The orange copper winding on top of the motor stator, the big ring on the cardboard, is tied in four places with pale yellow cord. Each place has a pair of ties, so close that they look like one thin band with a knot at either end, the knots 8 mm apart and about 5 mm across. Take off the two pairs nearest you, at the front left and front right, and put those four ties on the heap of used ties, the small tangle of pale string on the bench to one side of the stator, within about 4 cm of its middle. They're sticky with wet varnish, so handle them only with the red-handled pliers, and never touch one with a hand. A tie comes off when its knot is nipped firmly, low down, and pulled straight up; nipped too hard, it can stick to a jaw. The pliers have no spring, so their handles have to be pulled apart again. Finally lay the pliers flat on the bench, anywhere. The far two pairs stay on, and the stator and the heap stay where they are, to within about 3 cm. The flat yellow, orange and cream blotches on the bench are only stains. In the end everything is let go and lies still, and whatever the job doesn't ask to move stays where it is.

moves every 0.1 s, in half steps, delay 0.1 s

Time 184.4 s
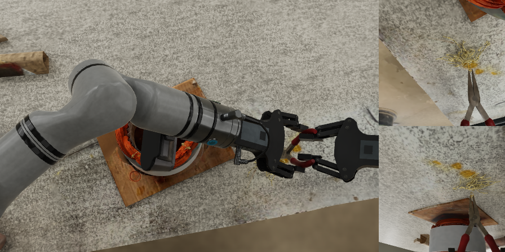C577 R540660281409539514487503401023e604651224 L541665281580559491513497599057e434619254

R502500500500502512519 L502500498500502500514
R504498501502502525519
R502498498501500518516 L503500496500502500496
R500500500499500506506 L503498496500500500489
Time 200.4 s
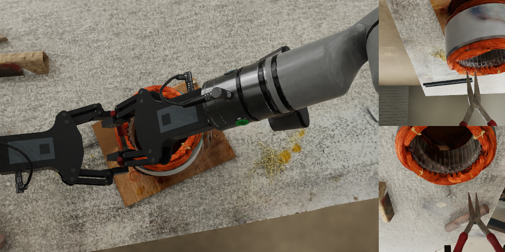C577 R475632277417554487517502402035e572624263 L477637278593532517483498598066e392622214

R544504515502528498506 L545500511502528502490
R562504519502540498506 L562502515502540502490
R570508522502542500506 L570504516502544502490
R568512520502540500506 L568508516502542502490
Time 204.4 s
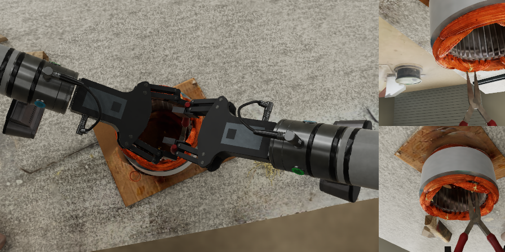C577 R494638283420554526471503404035e591636253 L496643283591533475528496596065e426615252

R500504498500498500506
R500504498498500500507
R503504496498500498507
R503504496498500498507
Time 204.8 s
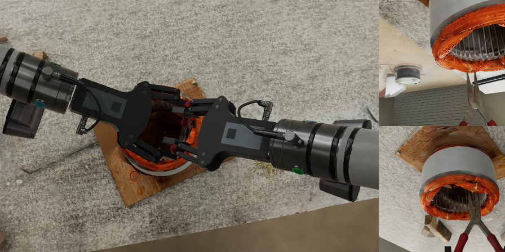C577 R494638284420554526472503404035e591636253 L496643283591533475528496596065e426615252

R500504498500500498507
R500504498500500500507
R500504498500500500507
R502502498500498498507
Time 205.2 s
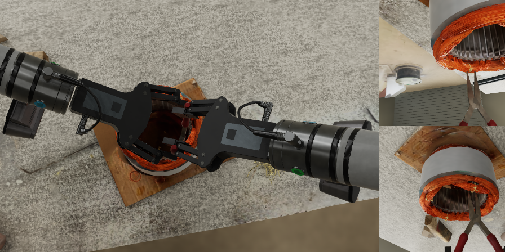C577 R494638283420554526472503404035e591636253 L496643283591533475528496596065e426615252

R502502498500498498507
R502502498500500498507
R500502498500500500507
R502502498500500500507
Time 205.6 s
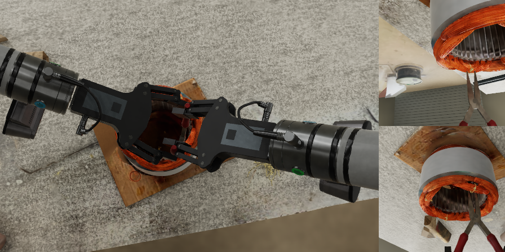C577 R494638283420554525472503404035e591636253 L496643283591533474528496596065e426615252

R502502500500500500507
R500502500500500500507
R500502500500500500507
R502500502500500498496 L500500502
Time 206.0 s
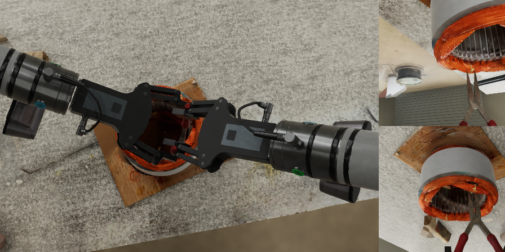C577 R494639283419554525472503404035e591636252 L496643283591533474528497596065e426615252

L501498504
hold
R502502500498500500505 L502502502500500502494
R500500500498500500505 L500502502500498502494
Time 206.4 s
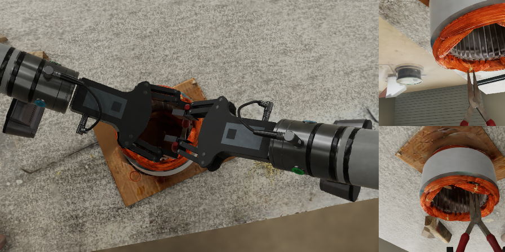C577 R494638284420554526472504404028e591636253 L496643283591533474528497596061e427614252

R500500500498500500505 L500500500500498500494e494502497
R498498500500500500505 L498498502500500498504
R500498500500500502505 Le506496503
R502500500500500500505
